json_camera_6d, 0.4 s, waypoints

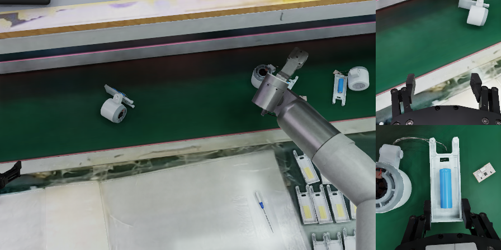R 275 -93 1138, 32 -8 94, 83 50 -24, 37. L -419 85 852, 21 -48 85, 96 25 -10, 70. Camera 1036, 0 -42 -91
{"right": {"position": [0.275, -0.093, 1.138], "rotation": [0.452, -0.862, -0.228, 0.831, 0.500, -0.243], "gripper": 0.037}, "left": {"position": [-0.419, 0.085, 0.852], "rotation": [0.160, -0.844, -0.512, 0.964, 0.245, -0.104], "gripper": 0.070}}

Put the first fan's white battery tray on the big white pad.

{"right": {"position": [0.269, -0.088, 1.126], "rotation": [0.436, -0.871, -0.228, 0.846, 0.483, -0.228], "gripper": 0.026}, "left": {"position": [-0.419, 0.085, 0.852], "rotation": [0.160, -0.844, -0.512, 0.964, 0.245, -0.104], "gripper": 0.070}}
